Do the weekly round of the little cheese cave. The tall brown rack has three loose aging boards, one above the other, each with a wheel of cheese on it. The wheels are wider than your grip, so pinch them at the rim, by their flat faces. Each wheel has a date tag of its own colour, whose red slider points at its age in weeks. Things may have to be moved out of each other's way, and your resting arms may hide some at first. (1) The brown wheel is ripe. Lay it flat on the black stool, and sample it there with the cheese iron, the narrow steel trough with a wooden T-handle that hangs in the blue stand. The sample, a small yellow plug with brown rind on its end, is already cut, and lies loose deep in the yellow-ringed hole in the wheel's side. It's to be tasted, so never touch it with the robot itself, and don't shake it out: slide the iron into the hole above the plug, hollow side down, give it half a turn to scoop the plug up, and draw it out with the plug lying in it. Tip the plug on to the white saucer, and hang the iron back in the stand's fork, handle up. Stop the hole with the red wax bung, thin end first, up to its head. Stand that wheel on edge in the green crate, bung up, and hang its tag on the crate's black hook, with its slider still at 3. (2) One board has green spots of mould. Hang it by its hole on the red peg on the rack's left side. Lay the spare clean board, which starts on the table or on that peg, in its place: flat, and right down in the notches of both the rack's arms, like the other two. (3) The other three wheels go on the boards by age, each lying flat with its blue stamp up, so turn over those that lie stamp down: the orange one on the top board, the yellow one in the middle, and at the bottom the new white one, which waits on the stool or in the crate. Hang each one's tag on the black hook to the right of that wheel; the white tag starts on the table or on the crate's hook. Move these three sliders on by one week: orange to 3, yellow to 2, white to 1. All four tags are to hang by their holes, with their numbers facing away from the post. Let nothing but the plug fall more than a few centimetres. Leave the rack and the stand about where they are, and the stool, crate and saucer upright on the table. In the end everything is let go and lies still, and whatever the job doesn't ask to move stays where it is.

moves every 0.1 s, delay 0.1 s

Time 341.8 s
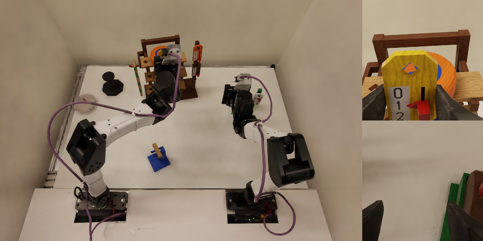C559 R559692405506520598600499494053 L482641407485485598599505515040

R537506482505507502500
R537505483505507502500
R536506483505507501500
R524501489505504501500
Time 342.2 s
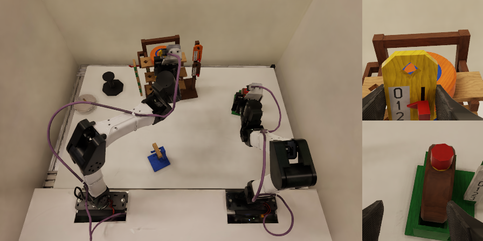C559 R572698398515520597599499485053 L482641407485485598599505515040

R523502489505504501500
R523501489505504501500
R527504487505504501500
R522503490504503500500
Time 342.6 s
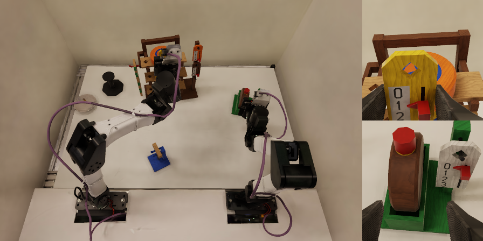C559 R581702394521518596598500479053 L482641407485485598599505515040

R516501497503502500500
R512502503
R512506505501501500500
R511507504
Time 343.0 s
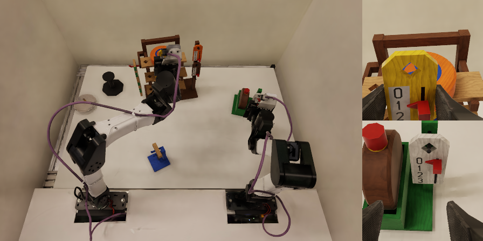C559 R587703392524516596597501476053 L482641407485485598599505515040

R506502507
R503497510
R502496512502500500500
R503494514
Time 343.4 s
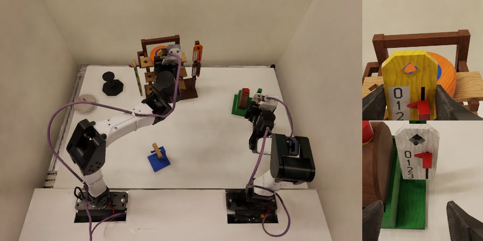C559 R589706393525518595597501475053 L482641407485485598599505515040

R504491516
R504490515
R503491512
R502492508
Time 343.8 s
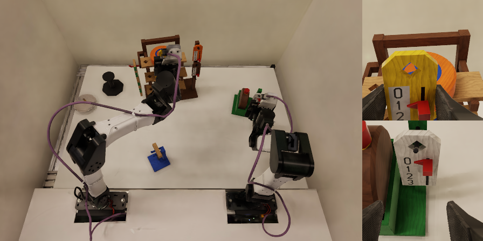C559 R589707395525518595597501475053 L482641407485485598599505515040

R502492507
R502492506
R502492506
R501493506
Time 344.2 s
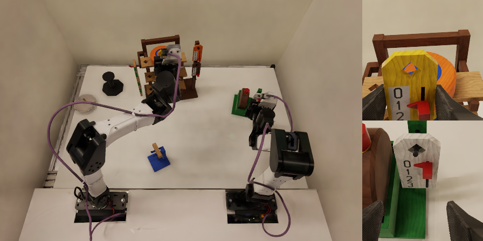C559 R590706396525518595597501475053 L482641407485485598599505515040

R501495504
R500498502
hold
hold
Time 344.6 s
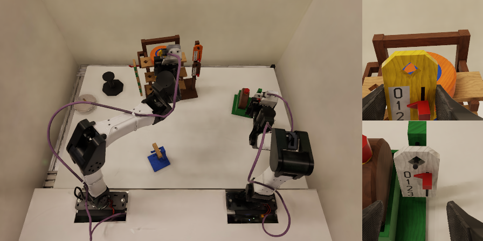C559 R590705397525516596597501475053 L482641407485485598599505515040

hold
R502501509499501500500
R504503516
R504503516
R504506513
R504506510
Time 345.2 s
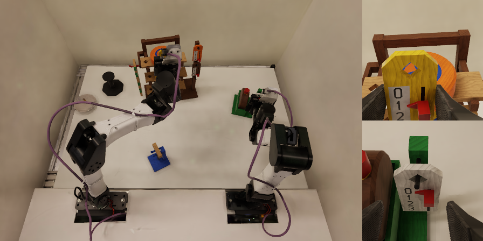C559 R591704402525515596597501475053 L482641407485485598599505515040

R504505511
R504505509
R503504508
R502503507
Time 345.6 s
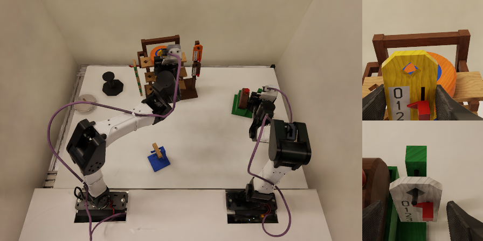C559 R592705405526516595597501474053 L482641407485485598599505515040

R502503508499501500500
R502504507
R501505504
R501505502
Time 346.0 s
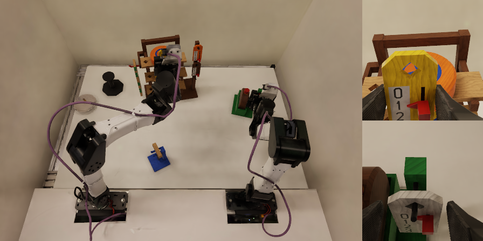C559 R593705408526515595596501474053 L482641407485485598599505515040

R501504500
R501503500
R501502499
R501502499
R501502499
R501502499
R501502499
R501502499
R501502499
R501502499
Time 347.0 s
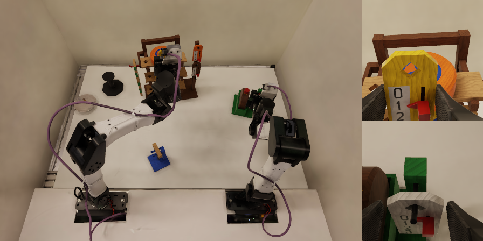C559 R593706408526516595596501474053 L482641407485485598599505515040

R500501499499501500495
R500500500499500500495
R500500500500500500495
R500499500500500500495
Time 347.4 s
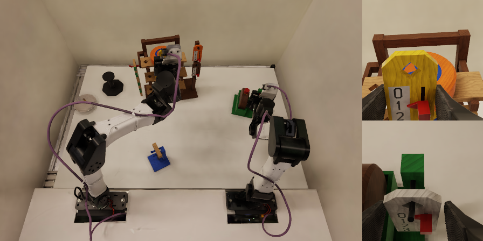C559 R593707408527517595596501473048 L482641407485485598599505515040

R499498500501500500495
R499498500501500500495
R500498500501500500495
R500498500501500500495
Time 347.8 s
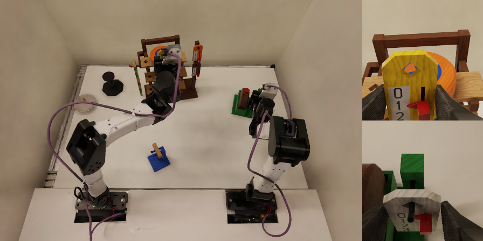C559 R593707408527517595596501473042 L482641407485485598599505515040

R500498500500500500495
R500498500501500500495
R500498500501500500495
R500498500500500500495
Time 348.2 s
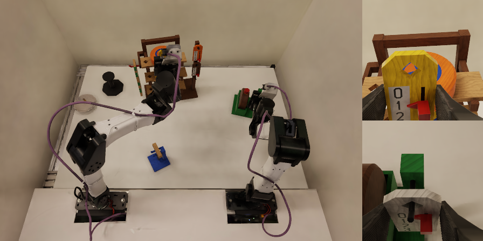C559 R593707408527517595596501473040 L482641407485485598599505515040

R499497498501500500508
R499496496
R499495494
R499494492
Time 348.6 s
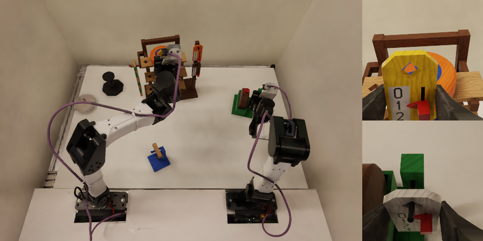C559 R593707408527517595596501473040 L482641407485485598599505515040

R499495493
R499500493
R499504493
R500504493
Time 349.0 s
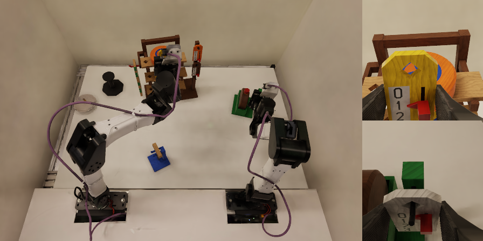C559 R593704408527515595596501473040 L482641407485485598599505515040

R500504493
R500503494
R499501497
hold
